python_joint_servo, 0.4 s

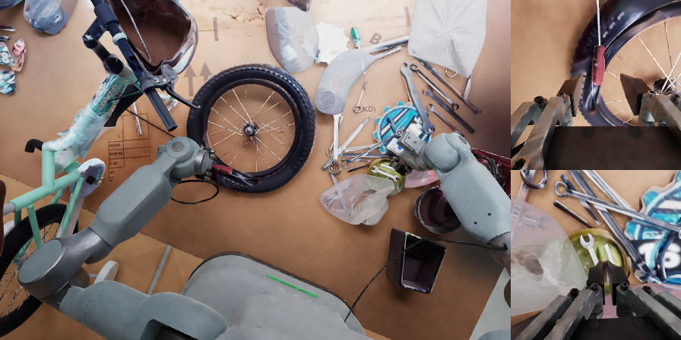R joints 2 65 -77 54 33 -34 -46, 501 -171 89, -8 8 -99, 97 -25 -9, 7. L joints 80 -33 -19 -103 -157 -23 -64, 273 359 140, 4 -12 -99, 99 16 2, 46. Camera 265 207 1304, 4 2 -100, 38 -92 0
right.servo_j([0.038, 1.139, -1.351, 0.939, 0.582, -0.599, -0.795])
right.gripper.move(0.007)
left.servo_j([1.405, -0.578, -0.333, -1.805, -2.732, -0.404, -1.113])
left.gripper.move(0.046)

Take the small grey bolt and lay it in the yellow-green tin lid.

right.servo_j([0.065, 1.167, -1.452, 0.955, 0.619, -0.606, -0.730])
right.gripper.move(0.000)
left.servo_j([1.408, -0.644, -0.384, -1.794, -2.652, -0.389, -1.185])
